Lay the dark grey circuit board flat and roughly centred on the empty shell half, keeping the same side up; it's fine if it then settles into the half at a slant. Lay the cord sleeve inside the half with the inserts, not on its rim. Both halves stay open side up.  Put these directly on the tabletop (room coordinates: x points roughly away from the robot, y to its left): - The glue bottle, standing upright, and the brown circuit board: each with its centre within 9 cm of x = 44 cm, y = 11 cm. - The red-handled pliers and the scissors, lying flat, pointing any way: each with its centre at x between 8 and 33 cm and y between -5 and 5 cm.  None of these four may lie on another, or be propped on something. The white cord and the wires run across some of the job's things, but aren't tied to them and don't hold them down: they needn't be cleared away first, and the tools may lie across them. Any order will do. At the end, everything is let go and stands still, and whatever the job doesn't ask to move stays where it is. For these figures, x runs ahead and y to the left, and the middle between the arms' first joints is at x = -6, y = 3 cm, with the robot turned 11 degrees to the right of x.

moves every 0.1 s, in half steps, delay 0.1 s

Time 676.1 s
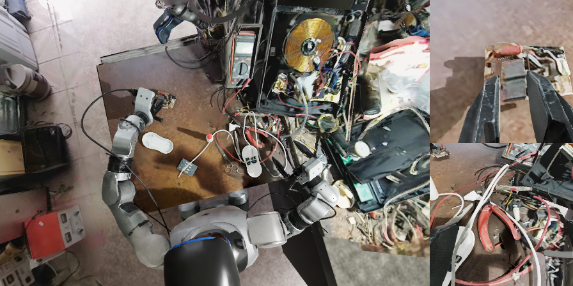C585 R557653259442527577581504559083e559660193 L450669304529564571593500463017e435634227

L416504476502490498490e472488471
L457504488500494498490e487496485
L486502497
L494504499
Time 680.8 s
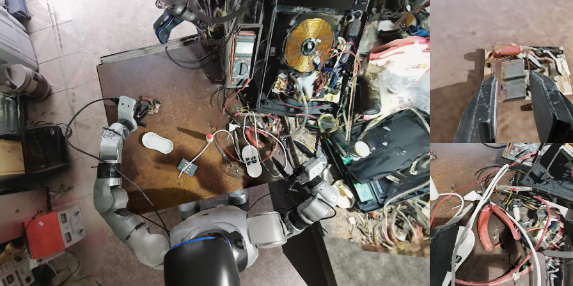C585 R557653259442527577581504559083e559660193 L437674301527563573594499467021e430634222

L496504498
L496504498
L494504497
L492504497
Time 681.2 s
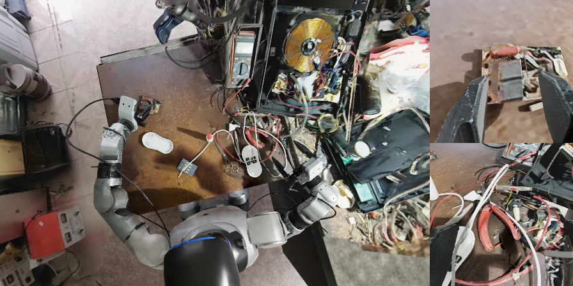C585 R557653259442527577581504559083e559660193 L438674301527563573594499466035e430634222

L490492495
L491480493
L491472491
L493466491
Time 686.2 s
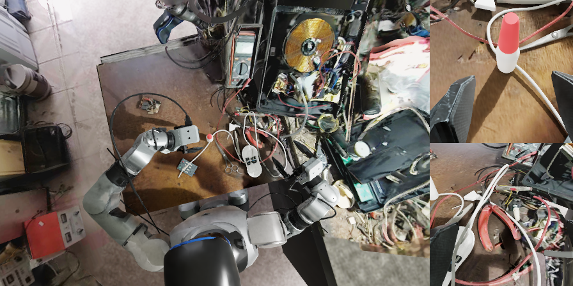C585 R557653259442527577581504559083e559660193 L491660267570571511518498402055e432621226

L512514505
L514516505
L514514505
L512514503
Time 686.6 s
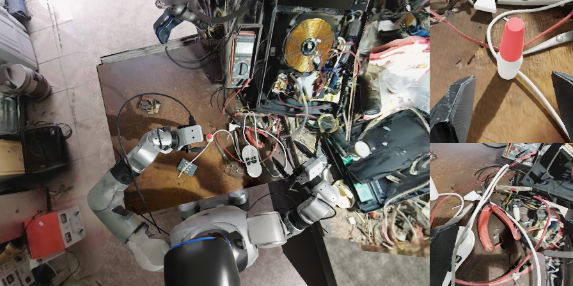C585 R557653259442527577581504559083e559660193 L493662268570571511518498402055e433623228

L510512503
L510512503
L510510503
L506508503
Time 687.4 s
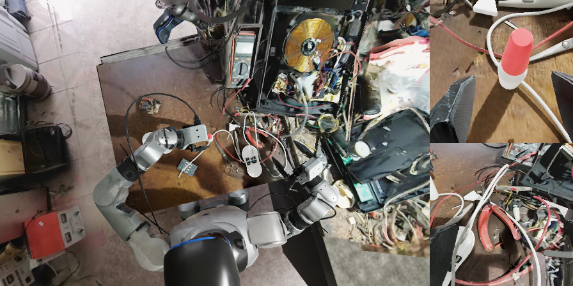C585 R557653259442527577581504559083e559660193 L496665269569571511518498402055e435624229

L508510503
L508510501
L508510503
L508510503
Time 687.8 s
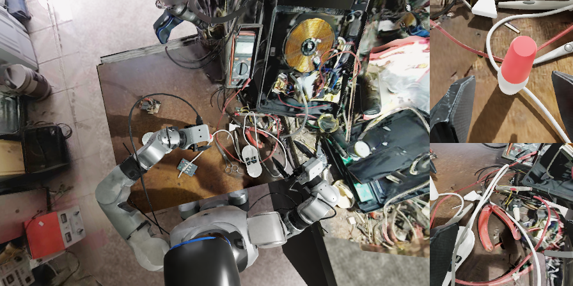C585 R557653259442527577581504559083e559660193 L498666269569571511518498402055e436625230

L508510501
L506506501
L504504500
hold
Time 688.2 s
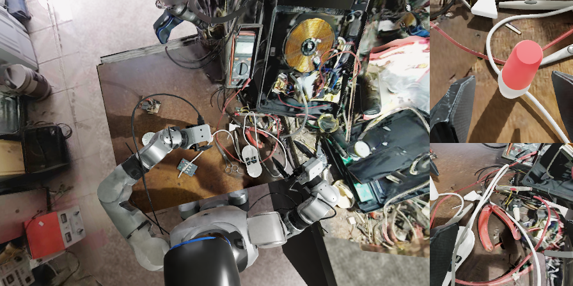C585 R557653259442527577581504559083e559660193 L499667269569571511518498402055e437626231

hold
hold
L500500500500500500492
L500500500500500500492
L500500500500500500484
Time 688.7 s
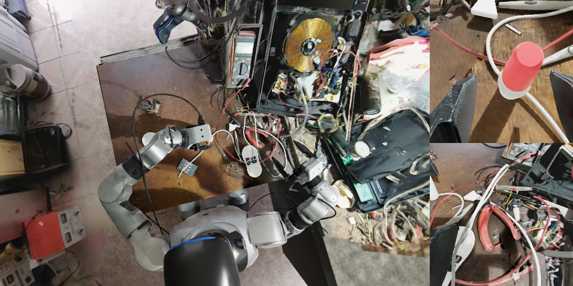C585 R557653259442527577581504559083e559660193 L499668269569571511518498402052e437626231

L500500500500500500484
L500500500500500500484
L500500500500500500484
L500500500500500500484
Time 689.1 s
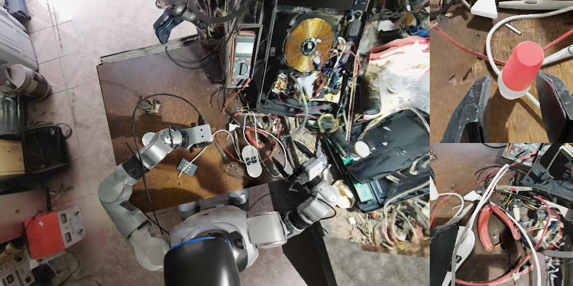C585 R557653259442527577581504559083e559660193 L499668269569571511518498402028e437626231

L500500500500500500484
L500500500500500500485
L500500500500500500492
L500500500500500500492
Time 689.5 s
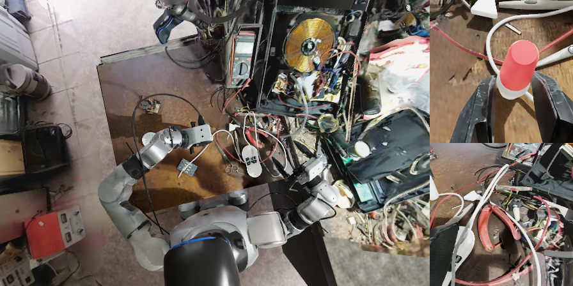C585 R557653259442527577581504559083e559660193 L499668269569571511518498402024e437626231

L498488500500500500492
L498476500
L496466500
L496462500
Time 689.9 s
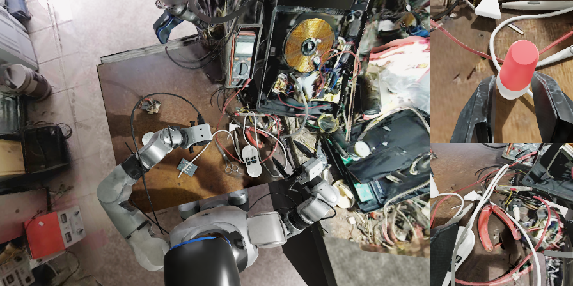C585 R557653259442527577581504559083e559660193 L498666270568572512519499402024e437625231

L498460500
L498460500
L498472498
L498484500
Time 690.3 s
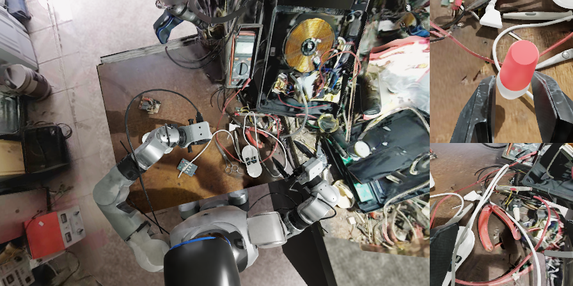C585 R557653259442527577581504559083e559660193 L498660270568572512519499402024e437622231

L500492500
L502494498
L502494498
L502494498
L502494498
L502494498
L500494500
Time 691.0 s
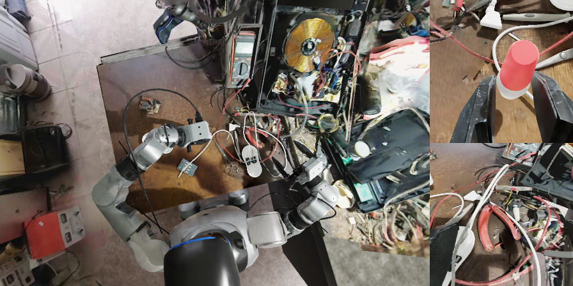C585 R557653259442527577581504559083e559660193 L498660270569572512519498402024e437621231

L500496500
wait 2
L486498517500488498490e494500495
L445498553502462498490e485498487
L383498598500424496490e474496476
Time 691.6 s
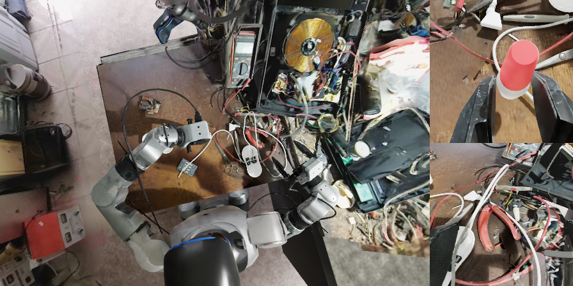C585 R557653259442527577581504559083e559660193 L497659271569571514522498403024e436621230

L310502625500390496490e463494465
L253504616498370498490e460494456
L216508581496364500490e462494452
L216508537494370499490e466494455
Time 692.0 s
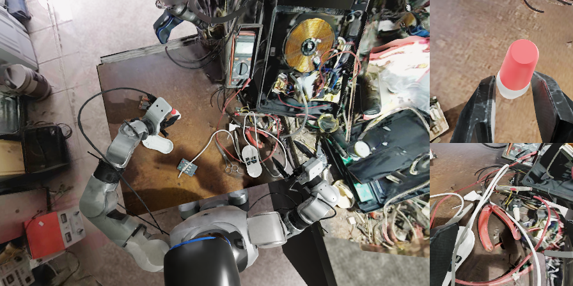C585 R557653259442527577581504559083e559660193 L463658291546570554577499436024e430619224

L255506500496392502490e473494461
L333508483494428501490e484496474
L417508484496464502490e493500487
L471510491496486500490
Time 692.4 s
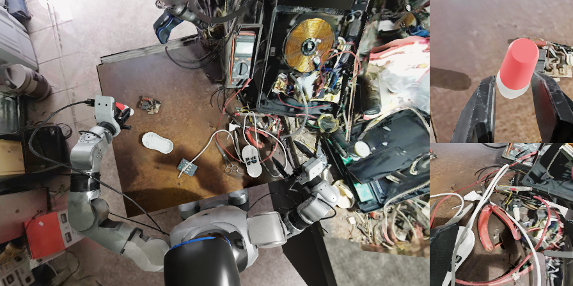C585 R557653259442527577581504559083e559660193 L426658293508571570599500489024e426618218

L488508495
L492504497
L492504497
L494504497
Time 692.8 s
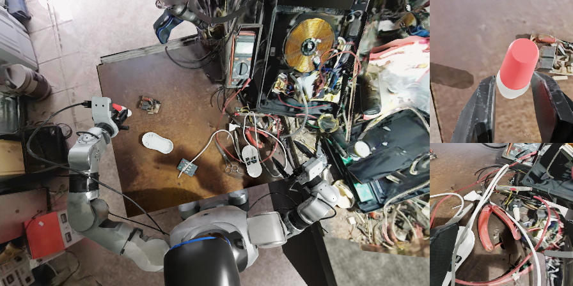C585 R557653259442527577581504559083e559660193 L424659293506572569600499492024e426618217

L492504497
L492504497
L494504497
L492504499
L492504497
L492504497
L494504497
L494504497
L494504497
L494510499
L494516499
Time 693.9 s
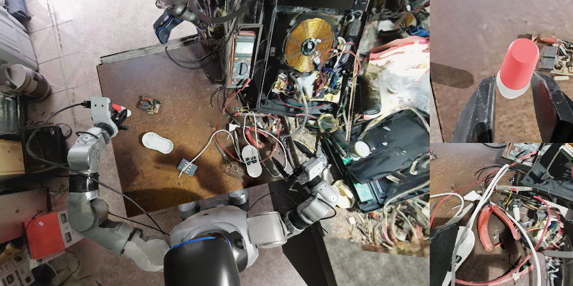C585 R557653259442527577581504559083e559660193 L424659293506572569600499492024e426618217

L494520501
L496518502
L496516504
L496514504
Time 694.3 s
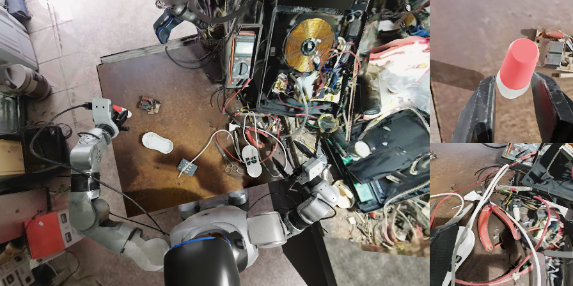C585 R557653259442527577581504559083e559660193 L423662292506572569600499493024e425620217

L496512504
L498512502
L500512502
L498514502
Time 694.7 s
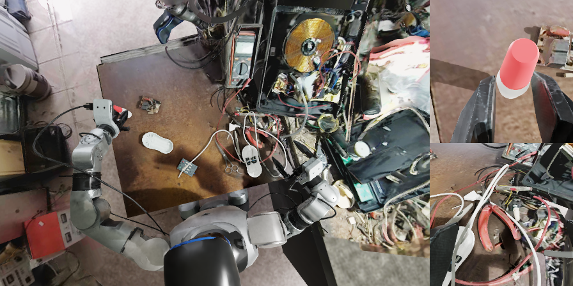C585 R557653259442527577581504559083e559660193 L423664292505572569600499494024e425621217

L498514502
L498514502
L498512502
L498512502
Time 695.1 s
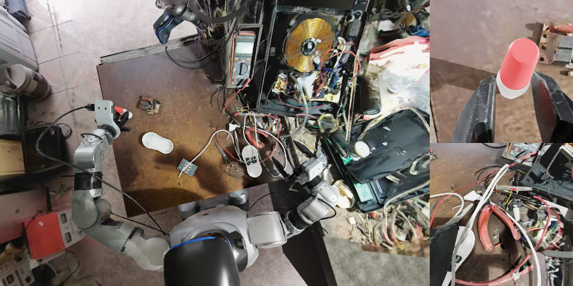C585 R557653259442527577581504559083e559660193 L422666292505572569600499494024e425622217

L498512504
L498514502
L498510502
L498506502
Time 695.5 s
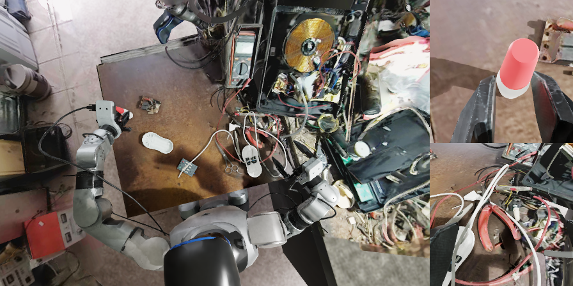C585 R557653259442527577581504559083e559660193 L422667293505572569600499494024e426623218

hold
hold
hold
L500502500500502502528
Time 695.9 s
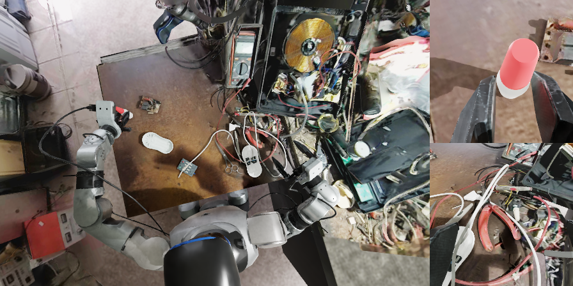C585 R557653259442527577581504559083e559660193 L422668293505572569600499494024e426623218

L500502500500502502528
L500500500500500502520
hold
hold
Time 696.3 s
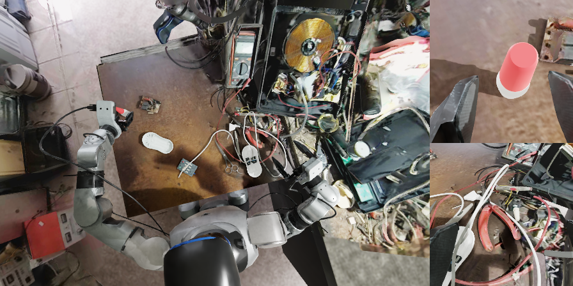C585 R557653259442527577581504559083e559660193 L422668293505572569600499493050e426623218

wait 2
L501494490
L500488480
L503484472
L503482470
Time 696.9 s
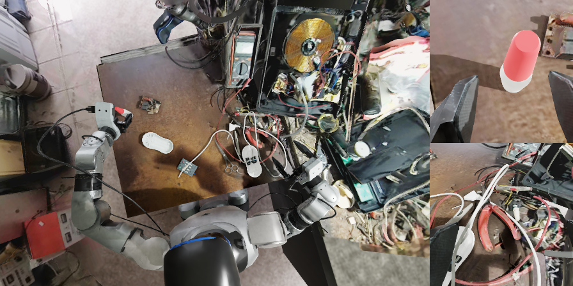C585 R557653259442527577581504559083e559660193 L421667291504572569600501493050e424622216

L507484470
L509486471
L507486470
L505484470
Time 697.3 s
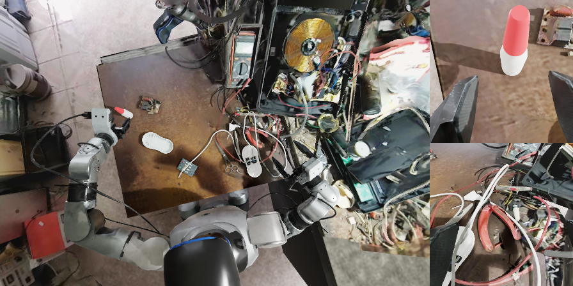C585 R557653259442527577581504559083e559660193 L421664286504572569600501493050e422620211

L511486471500504498500
L513488469500506498500
L515488471500508500500
L516490473498506500500
